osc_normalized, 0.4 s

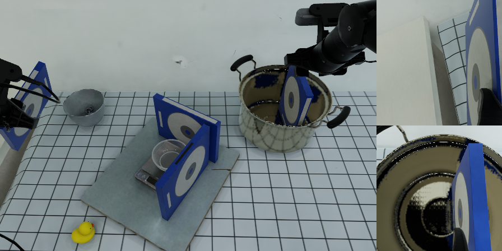R 519 -245 215, 57 1 -82, 2 -100 0, 44. L 443 371 196, 74 12 -66, -18 -91 -37, 15. Camera 4 0 620, 67 2 -75, 0 -100 -3

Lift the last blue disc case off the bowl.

[0.000, 0.000, 0.000, 0.000, 0.000, 0.000, 0.11, -0.201, -0.022, -0.133, -0.261, 0.181, 0.235, 1.00]
